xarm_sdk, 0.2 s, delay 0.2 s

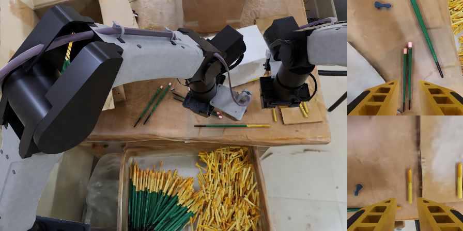R 381 -170 44, 3 -5 -100, 13 -99 5, 23. L 357 1 55, 11 -13 -99, -94 31 -14, 22. Camera 58 5 651, 39 12 -91, 14 -99 -7
right.set_servo_cartesian([381.4, -170.2, 44.1, 177.0, -1.5, 7.7])
right.set_gripper_position(209)
left.set_servo_cartesian([356.9, 1.5, 55.0, -171.9, -5.0, -109.0])
left.set_gripper_position(198)

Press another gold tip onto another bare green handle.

right.set_servo_cartesian([376.9, -171.4, 35.6, 176.1, -0.6, 7.7])
right.set_gripper_position(212)
left.set_servo_cartesian([354.2, 7.3, 38.0, -173.5, -4.3, -108.9])
left.set_gripper_position(205)
